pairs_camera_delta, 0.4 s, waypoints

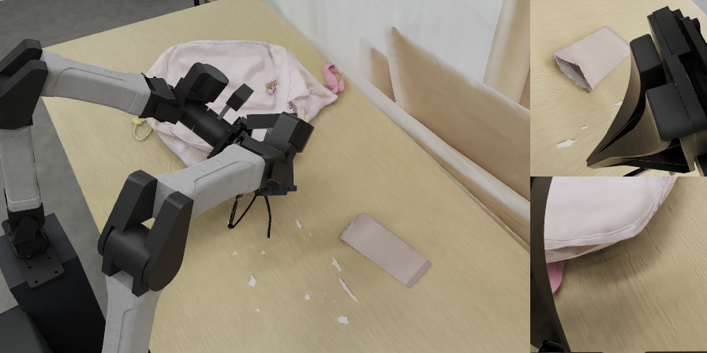R 14 26 1120, -2 -3 100, 100 -3 2, 0. L -36 9 1111, 79 61 7, -18 34 -92, 58. Camera 940, -1 -69 -73

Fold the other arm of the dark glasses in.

R: position x=-34 y=+32 z=-41 rotation rx=+0.3 ry=+0.1 rz=-0.1 | L: position x=+0 y=+0 z=-1 rotation rx=-0.1 ry=+0.2 rz=+0.1 grip=-15
